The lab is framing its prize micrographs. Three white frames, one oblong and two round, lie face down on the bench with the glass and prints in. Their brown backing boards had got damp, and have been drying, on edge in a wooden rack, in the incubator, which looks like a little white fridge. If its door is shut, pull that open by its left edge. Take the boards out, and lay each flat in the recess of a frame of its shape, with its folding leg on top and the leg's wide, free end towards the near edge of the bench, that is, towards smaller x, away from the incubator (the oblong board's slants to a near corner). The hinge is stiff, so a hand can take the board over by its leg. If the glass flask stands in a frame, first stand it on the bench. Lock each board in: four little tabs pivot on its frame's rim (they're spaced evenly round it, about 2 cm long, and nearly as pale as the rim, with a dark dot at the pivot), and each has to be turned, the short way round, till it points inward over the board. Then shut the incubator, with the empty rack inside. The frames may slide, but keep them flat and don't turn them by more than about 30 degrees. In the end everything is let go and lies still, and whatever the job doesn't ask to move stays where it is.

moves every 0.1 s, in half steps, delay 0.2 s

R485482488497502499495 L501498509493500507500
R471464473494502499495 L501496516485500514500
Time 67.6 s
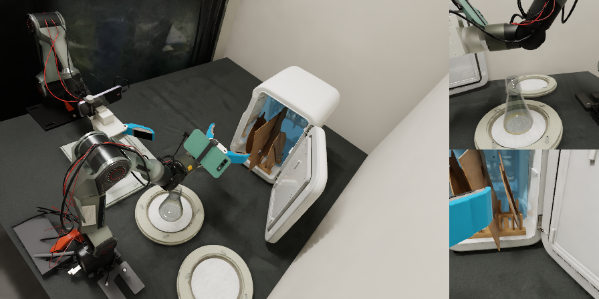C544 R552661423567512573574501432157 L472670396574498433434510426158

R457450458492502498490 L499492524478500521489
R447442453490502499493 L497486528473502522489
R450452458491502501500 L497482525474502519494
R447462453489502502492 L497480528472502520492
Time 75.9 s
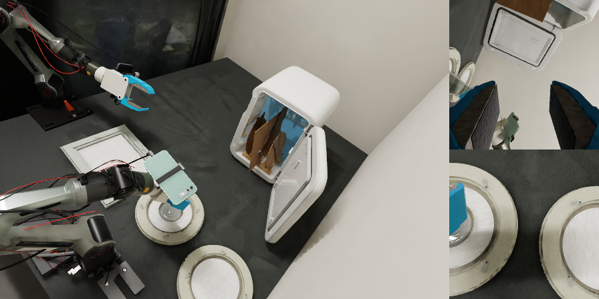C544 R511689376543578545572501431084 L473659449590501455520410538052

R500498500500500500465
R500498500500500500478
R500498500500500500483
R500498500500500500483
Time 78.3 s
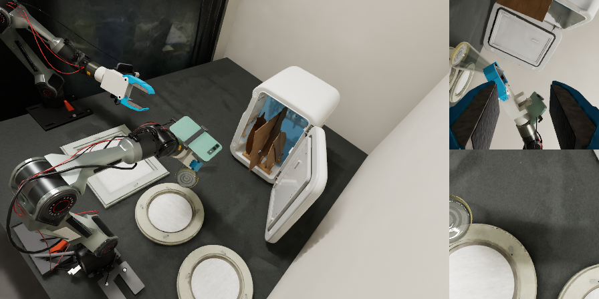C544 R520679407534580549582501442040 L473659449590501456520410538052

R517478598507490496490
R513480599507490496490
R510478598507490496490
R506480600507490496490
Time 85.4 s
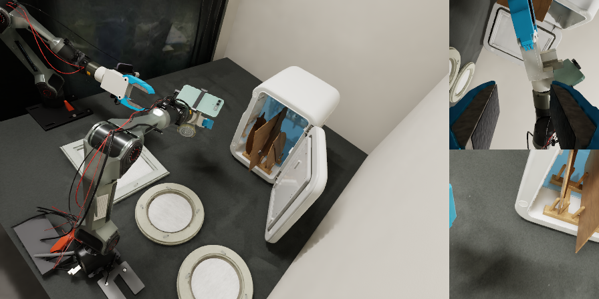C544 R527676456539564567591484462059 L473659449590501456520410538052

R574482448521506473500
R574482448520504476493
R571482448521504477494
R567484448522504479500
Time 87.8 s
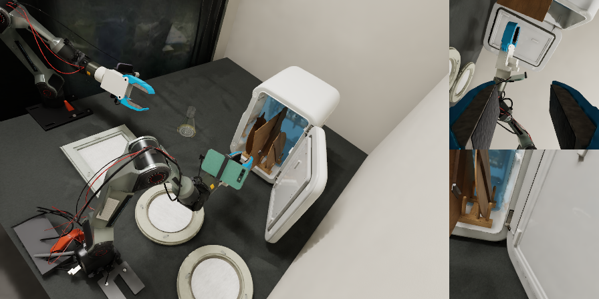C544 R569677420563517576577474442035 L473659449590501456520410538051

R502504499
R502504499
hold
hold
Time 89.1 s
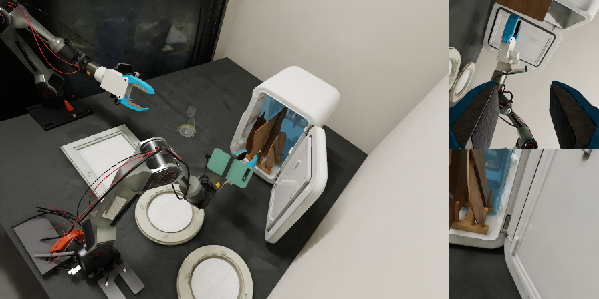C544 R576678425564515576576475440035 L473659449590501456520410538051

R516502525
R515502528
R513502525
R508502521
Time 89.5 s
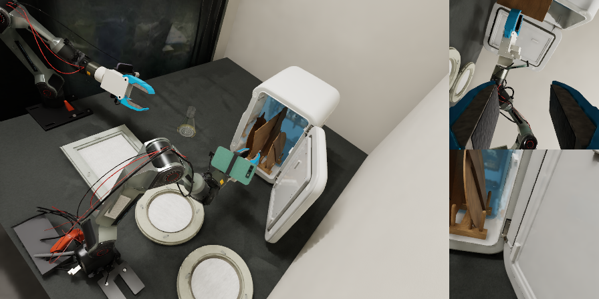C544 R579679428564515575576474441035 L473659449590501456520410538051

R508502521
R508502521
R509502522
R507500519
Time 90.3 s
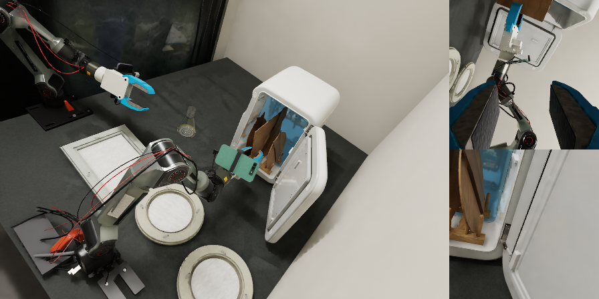C544 R582680432564515575576474441035 L473659449590501456520410538051

R499498510
R498498508
R498500504
hold
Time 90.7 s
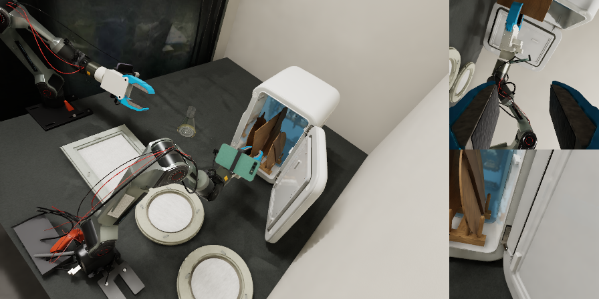C544 R582680433564515576576474441035 L473659449590501456520410538051

hold
hold
R500496500502498499466
R500494500502498499466
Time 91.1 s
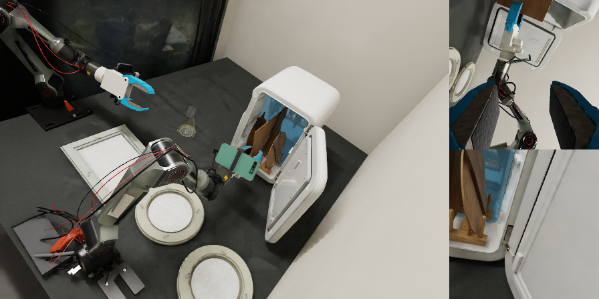C544 R582680433563516576577474441035 L473659449590501456520410538051

R501494502502500499481
R499496503
R498484501
R500472500
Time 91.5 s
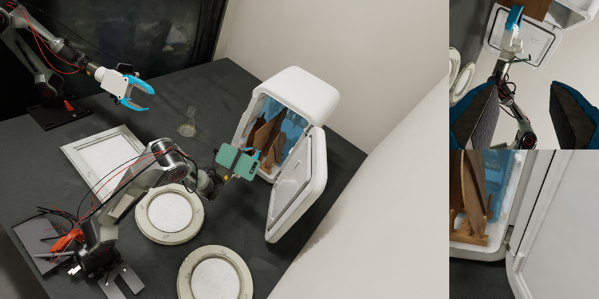C544 R582680434563516576577475441003 L473659449590501456520410538051

R498456501
R497442502
R494428502
R491418501503498493498
R483414492505496492498
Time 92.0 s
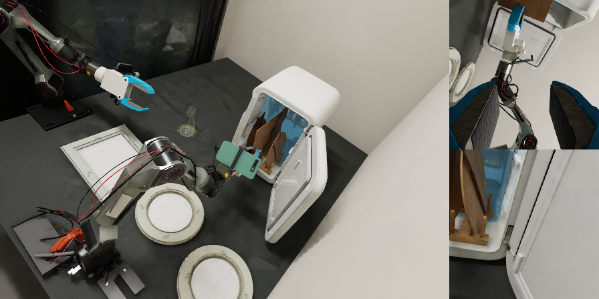C544 R581678433564519575577476441003 L473659449590501456520410538051

R478416483506496491498
R462430462505496492498
R453450440504498495498
R465466451504500495498
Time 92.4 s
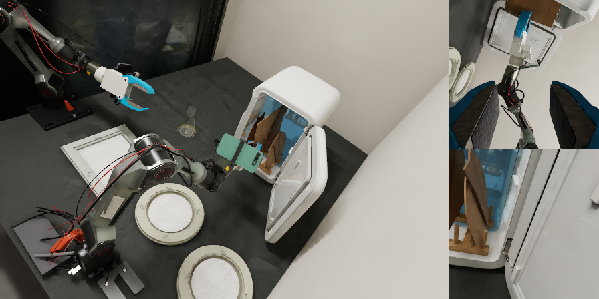C544 R579669432563518576578476442003 L473659449590501456520410538051

R463470450505500492498
R456466445506498491498
R454460442505498490498
R450458439505498490498
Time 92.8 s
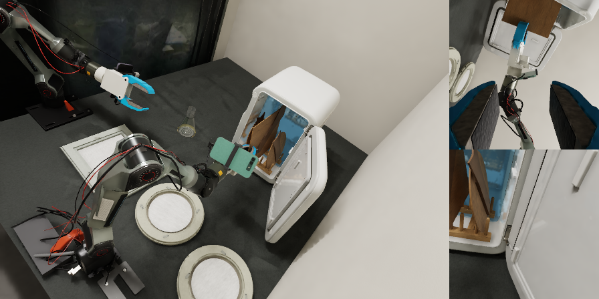C544 R572669423563521575577477441003 L473659449590501456520410538051

R447460439506496491498
R449464442506496491498
R448466441506496491498
R444468438505498492498
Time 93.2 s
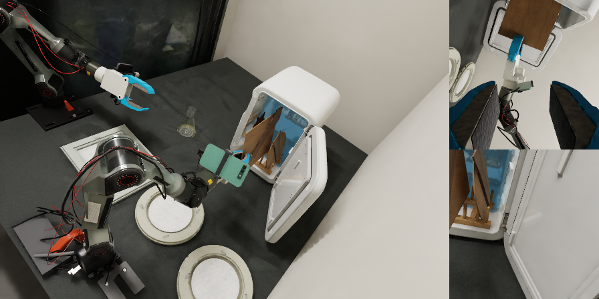C544 R565668413563520575577476441003 L473659449590501456520410538051

R448468443505498492498
R446470442505498492498
R444472438505496492498
R447474446505496492498
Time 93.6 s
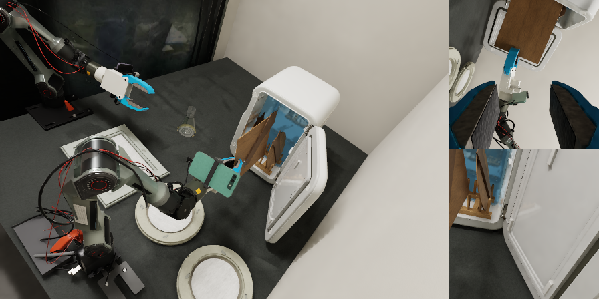C544 R558667403564520575577475441003 L473659449590501456520410538051

R444474460500496488498
R443474470495498482498
R449470487486500471498
R456468502478502462498
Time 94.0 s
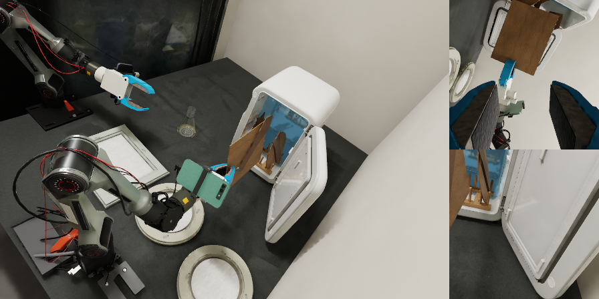C544 R550665392565519574576474440003 L473659449590501456520410538051

R466468510473504458498
R471472511471506457498
R474474512469504458498
R473472513469504458498
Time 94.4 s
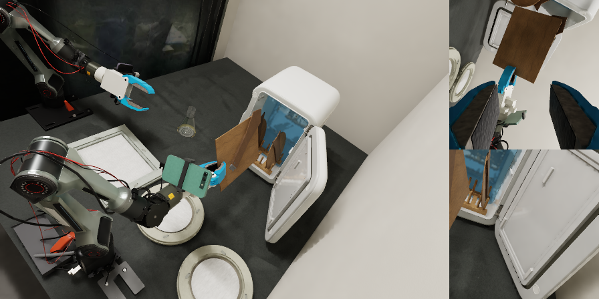C544 R543662393568516572569453445003 L473659449590501456520410538051

R471472514469502458498
R468470513466500458498
R466470514465498460498
R463468516464496461498
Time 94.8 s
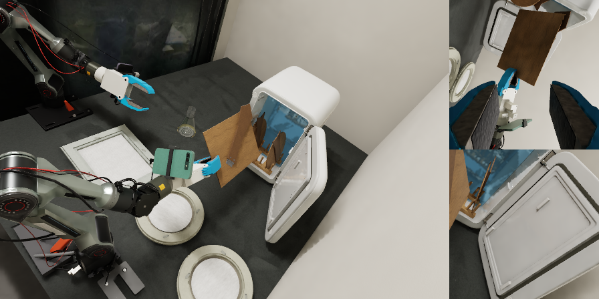C544 R538660396571515568557431456003 L473659449590501456520410538051

R462466519464494466498
R463458521464492466498
R462456522466488469498
R462458522467486474498
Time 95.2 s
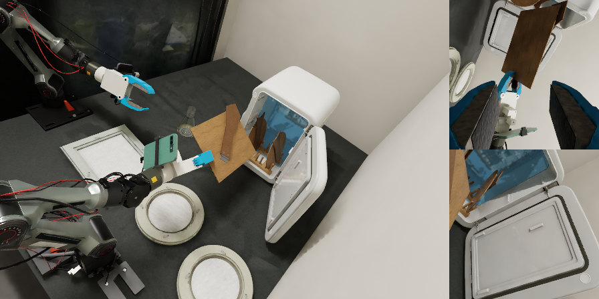C544 R532659399572518567545414475003 L473659449590501456520410538051

R461460525467482478498
R459462526468480480498
R458464524469478482498
R458464524469474482498
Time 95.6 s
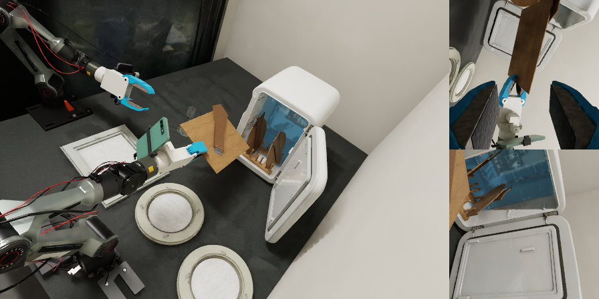C544 R525657403567526569539408497003 L473659449590501456520410538051

R458464524470470483498
R462468522474470486498
R470472519485474491498
R485478514493482493498
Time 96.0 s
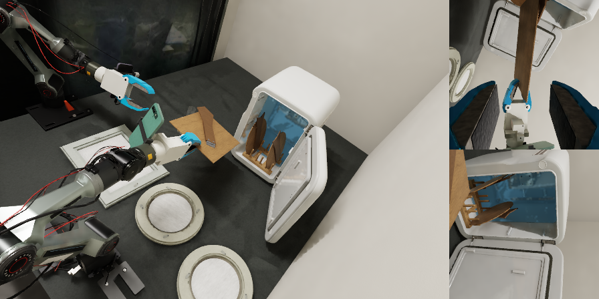C544 R518654406560536572533407519003 L473659449590501456520410538051

R488480515495484492498
R488480515492484491498
R487480513491482489498
R490482511492484491498
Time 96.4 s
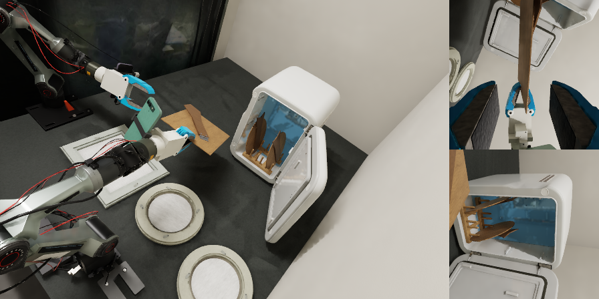C544 R513653409551540576529409528003 L473659449590501456520410538051

R492484510495486492498
R493482511497488492498
R495482510497488492498
R495482510497488492498
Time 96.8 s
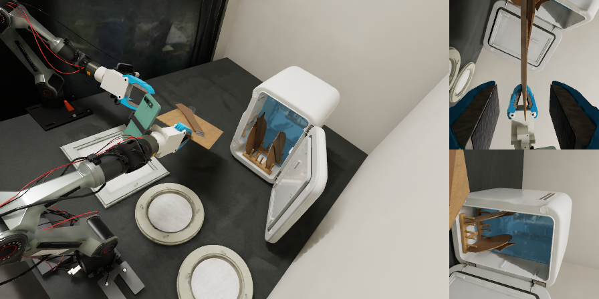C544 R510652411544542579525410535003 L473659449590501456520410538051

R498484508500492493498
R502486503501496494498
R507486500
R509488499
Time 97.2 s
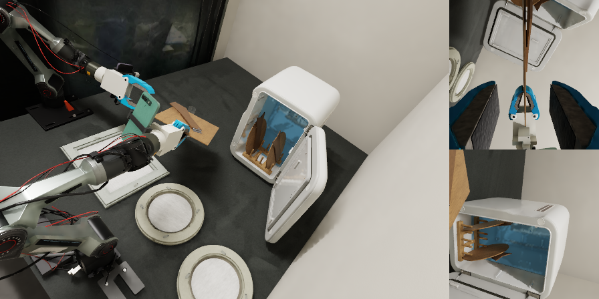C544 R508651413540543581521410537003 L473659449590501456520410538051

R510488501
R510488501
R508490502
R506492501
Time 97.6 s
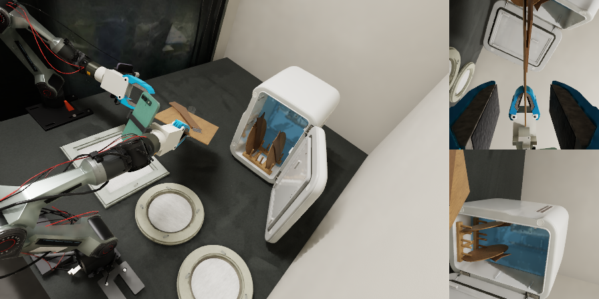C544 R508650413540543581521410538003 L473659449590501456520410538051

R504494500
R504496500
R504498500
hold
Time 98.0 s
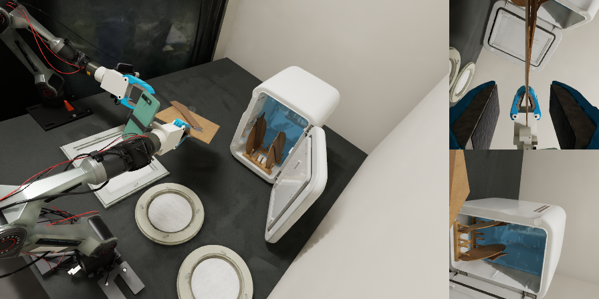C544 R508649413540542581520409537003 L473659449590501456520410538051

hold
hold
hold
hold
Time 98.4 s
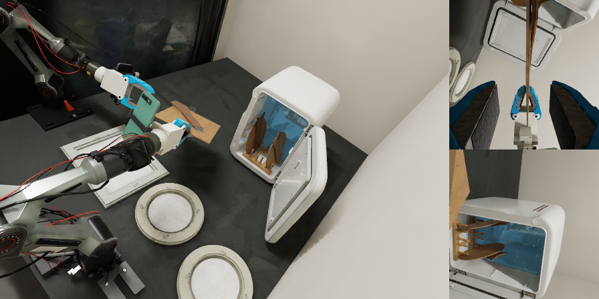C544 R509649413541542581519409537003 L473659449590501456520410538051

hold
L522496493
R500504500 L544490487
L568494476
L580504473
R499504498 L576512474501498502495
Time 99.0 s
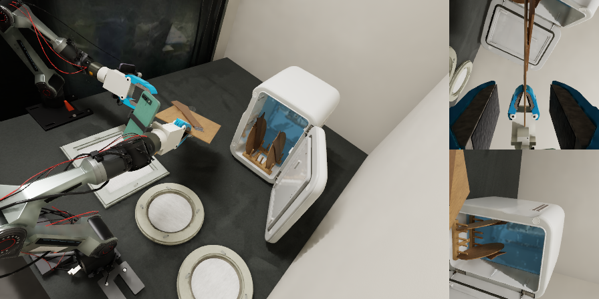C544 R509649413541541581519409537003 L476657447589500455519410538051

R497506499 L566514477501498502495
R497506499 L554512480
R497504499 L547510480
L537508484
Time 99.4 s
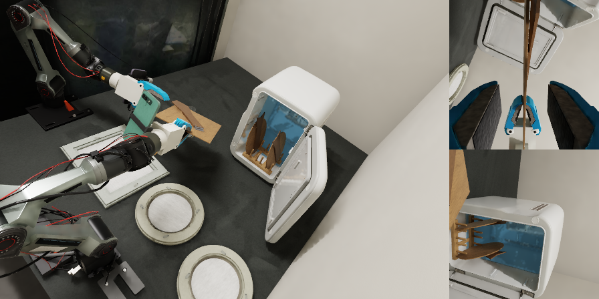C544 R509649413541541581519409537003 L488657443589500455519410539047

L531508485
L521510492
L512512497
L506512498503500501460
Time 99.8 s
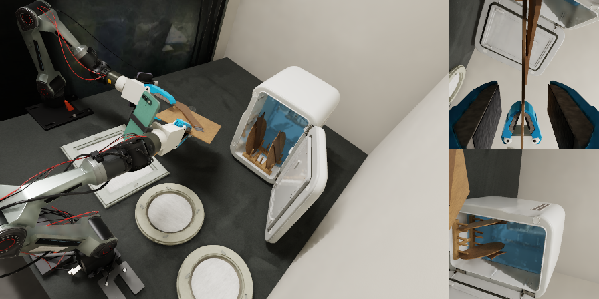C544 R509649413541542581519409537003 L494657440589500455519410539047

L504512500503500501460
L503510501503500501469
L502508499503500501489
L502506499
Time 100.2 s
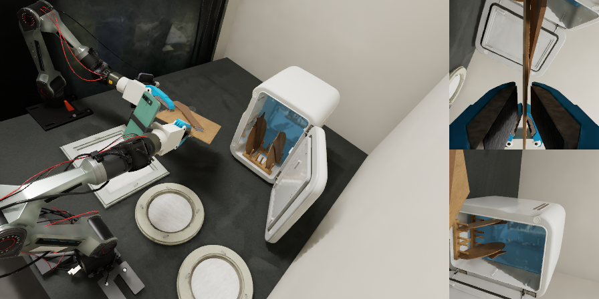C544 R509649413541542581520409537003 L495658440589500455519410539012

L502506499
L502506499
L500504500
hold
R500498500500500500538
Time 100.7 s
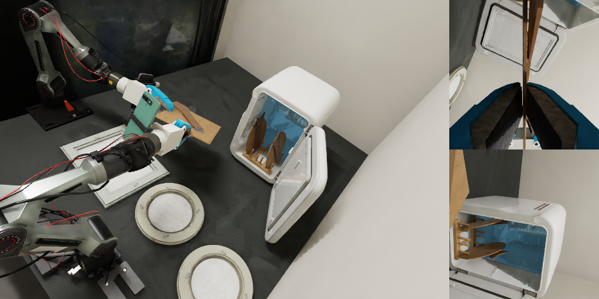C544 R509650413541542581520409537003 L495658440589500455519410538003

R500498500500500500538
R500500500500500500527
R498502501500500500508 L496488498
L496482498495502496499
L496482498495502496499
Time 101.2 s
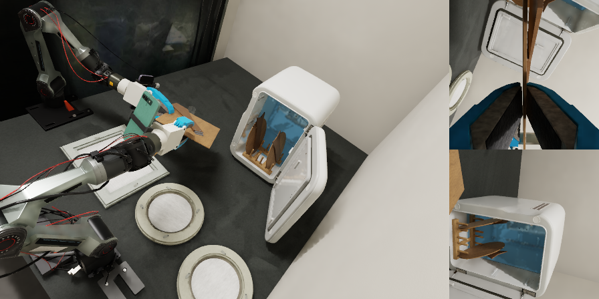C544 R509649413541541581520409537039 L495661440590503456521409536003

R499504498 L496482498495502496499
R492496484 L496486498
R484488467 L497490499
R472480452 L499494498
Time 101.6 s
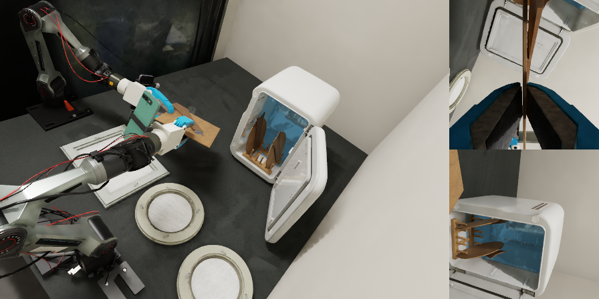C544 R509649413542541581519409536040 L495660440589502455521409537003

R462474444 L499496498
R462472448497502502500
R465472456495506503500
R475476464496510505500 L501500502510500496499
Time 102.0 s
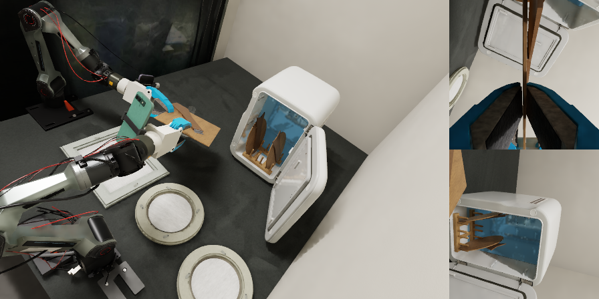C544 R507645406543541581519409536040 L495659439589501455520410538003

R482480469497512502500 L500500500518498491499
R487486480499510506500 L500500500529498486499
R494482487501512509500 L501498502538498481499
R497484502502512518505 L502498503539498480499
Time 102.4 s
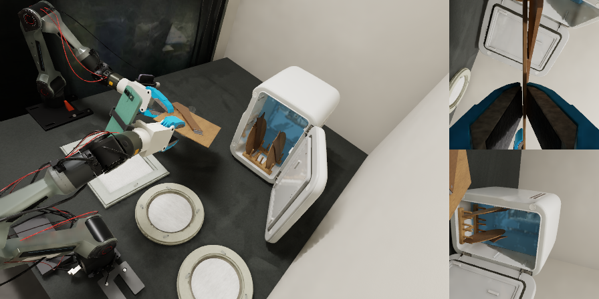C544 R501641400545543578522410537040 L495659439589501455518407533003

R494488516503512527505 L502500503543498478499
R490496530501514535506 L501500502544498479499
R487512539496514543500 L500498500545498478499
R482522542494518546506 L500498500545498478499
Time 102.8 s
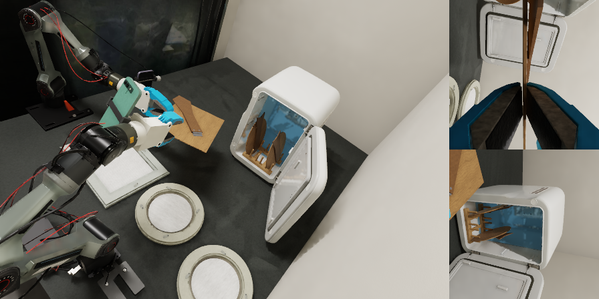C544 R500637399546545577530411534044 L495660439589501455509402516003

R477526543494518546505 L501500502545498478499
R472526546494522546507 L502502503545498478499
R472524546495524544505 L502502503544498479499
R482520531493518530500 L502502503531498485499
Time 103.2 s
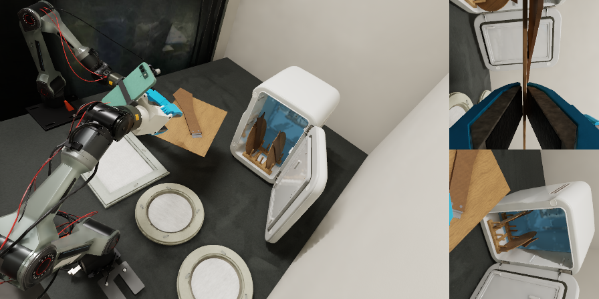C544 R495637408538556574556423530052 L494659439589501455495401489003

R486520526494516525505 L504502502527498487499
R484518524494514520500 L504500502526498488499
R483516525494514520500 L502500503524498489499
R485516521495514518500 L502500503522498491499
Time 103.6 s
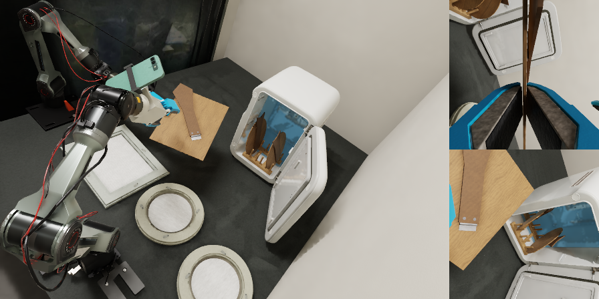C544 R491639414534563569572435525058 L494659439589501454487405472003

R489516516494512513500 L504500502521498492499
R491516513495510510500 L504500502521498492499
R492516510495508510500 L505502504519498493499
R492516510494508509500 L505500504518498491499
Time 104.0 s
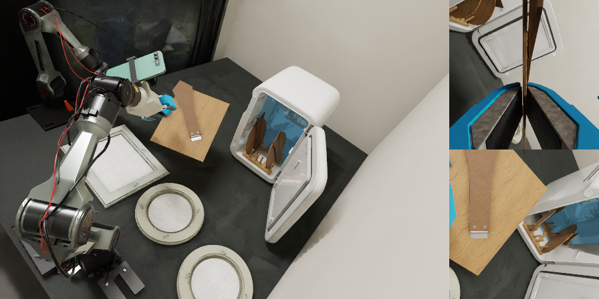C544 R488640418532567567579442520060 L494659439589501454482409463003

R492516510494508509500 L504500502518498491499
R495516508494508506500 L504498502516498492499
R499516503493506504500 L504498502524498489499
R503514498494504502500 L503498505533496484499
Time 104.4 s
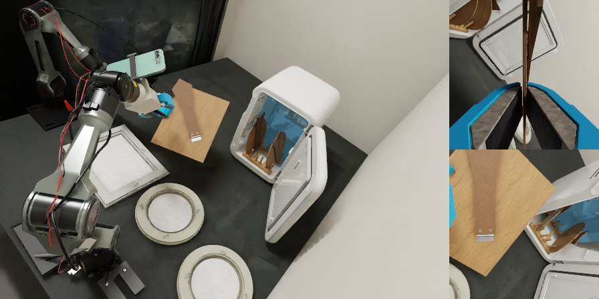C544 R486640421531568566582446517060 L494660439589501454478414455003

R505514497494502502500 L503498505534496483499
R505514497 L504498507533496484499
R503512498 L505500504521498492499
R502512496 L504500502511498495499
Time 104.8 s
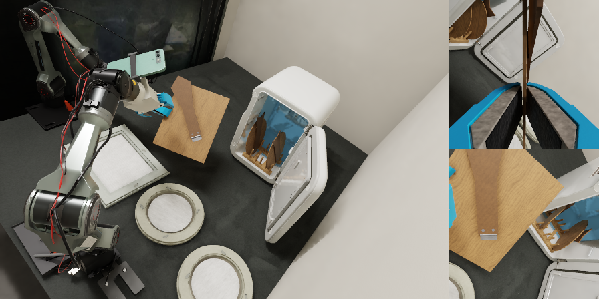C544 R486640421531569566583447516060 L494659439589501455471424442003

R501508497 L505500504506498498499
R502504499 L504500502
L504500502
L504500502
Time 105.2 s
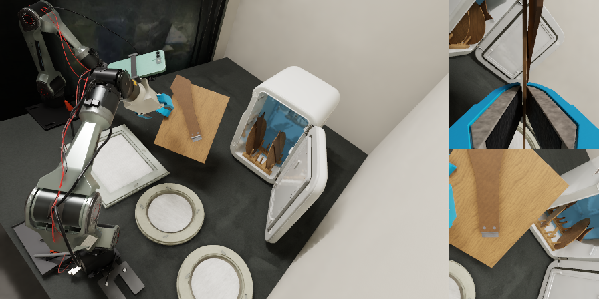C544 R486642421531570564583448517060 L494659439589501455469428438003

L504498502
L502498503
hold
hold
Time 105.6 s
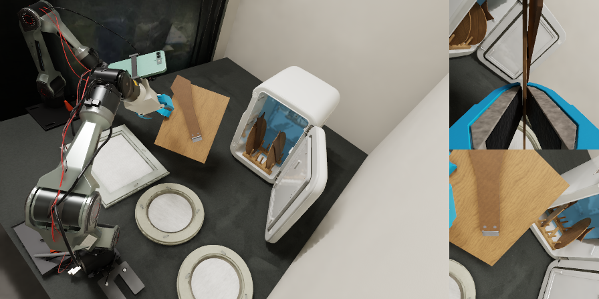C544 R486642421531571564584448517060 L495660440589502455470429436003

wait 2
R518508505
R537516510
R558524517
R569532523
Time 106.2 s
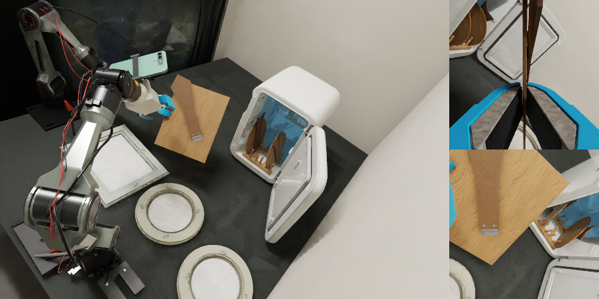C544 R487642420531571563584448517060 L495660440589502455470429436003

R554526522503498501500
R557526523
R563526524504498500500
R553522521
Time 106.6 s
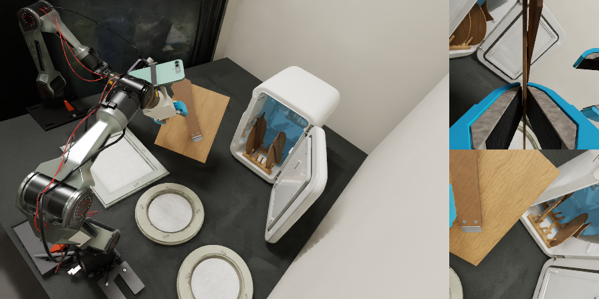C544 R499647423531571563584448516060 L495660440589502455470429436003

R545524523504500500500
R541524524
R536522522
R527522523
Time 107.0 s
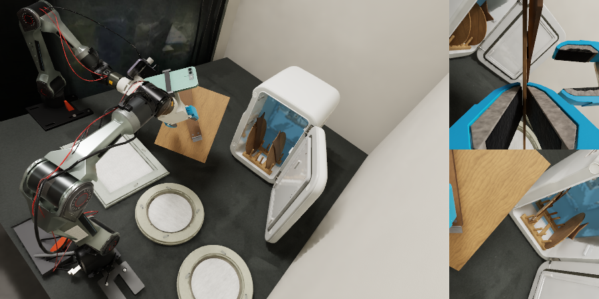C544 R507651426531570564584448516060 L495660440589502455469429436003

R517522523
R513520520
R510514515
R509512514
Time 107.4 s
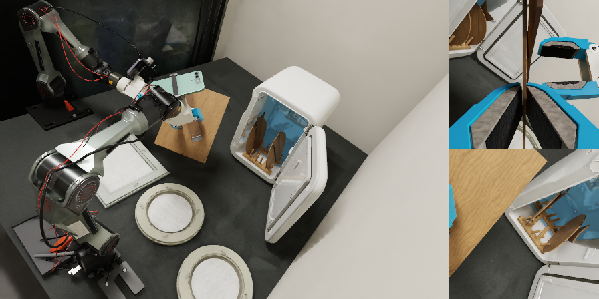C544 R512654429531570564584448516060 L495660440589502455469429436003

R509512514
R509514514
R506512510
R504510510
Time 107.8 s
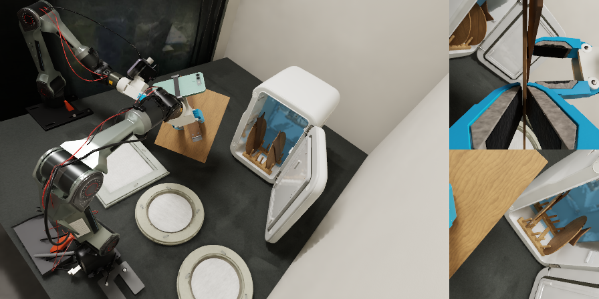C544 R513656431531570564584448516060 L495660440589502455469429436003

R505510511
R504508510
R502506506
R500504504
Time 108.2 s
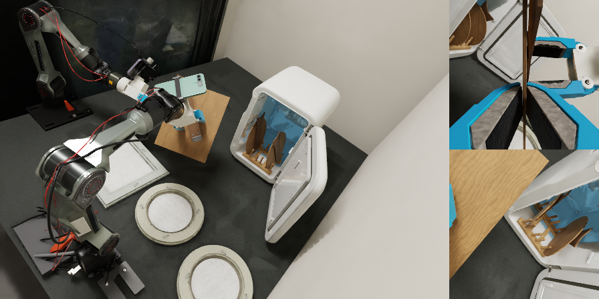C544 R514658432531570564584448516060 L495660440589502455470429436003

R499502503
R499502503503500501489
R499502503503500501489
R501502502502500499494
